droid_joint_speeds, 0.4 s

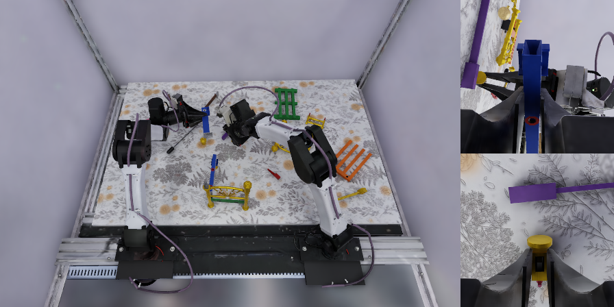R joints 34 129 96 -23 -7 -12, 431 8 21, 40 42 -82, 74 -67 2, 14. L joints -1 140 82 47 67 -89, 506 135 91, 37 -93 -7, 18 -1 98, 13. Camera -180 10 949, 51 2 -86, 0 -100 -2

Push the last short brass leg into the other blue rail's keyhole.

[0.00, 0.01, 0.03, -0.06, 0.01, 0.00, 1.00, 0.00, 0.00, 0.00, 0.00, 0.00, 0.00, 1.00]
